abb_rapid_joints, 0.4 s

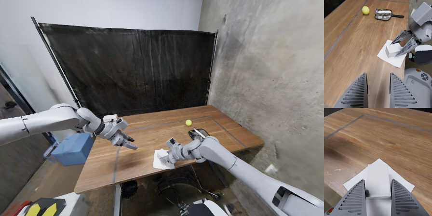R joints -34 -37 -40 -118 45 -64 -8, 505 5 41, 44 44 -78, 71 -71 0, 68. L joints 1 87 61 -122 -55 40 -33, 500 208 174, 29 -49 -82, -87 -50 -1, 60. Base. Camera 52 25 704, 87 0 -50, 0 -100 0
T_ROB_R: MoveAbsJ [-34.3,-36.6,-39.8,-117.8,45.3,-64.0,-7.9], vmax, fine, tool0;
T_ROB_R: g_MoveTo 68.0;
T_ROB_L: MoveAbsJ [0.9,87.0,60.8,-122.0,-54.9,40.2,-33.0], vmax, fine, tool0;
T_ROB_L: g_MoveTo 60.1;
Set_base [0.0,0.0,0.0];

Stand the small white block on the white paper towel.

T_ROB_R: MoveAbsJ [-33.9,-36.5,-39.8,-117.4,45.5,-64.1,-7.8], vmax, fine, tool0;
T_ROB_R: g_MoveTo 92.8;
T_ROB_L: g_MoveTo 62.1;
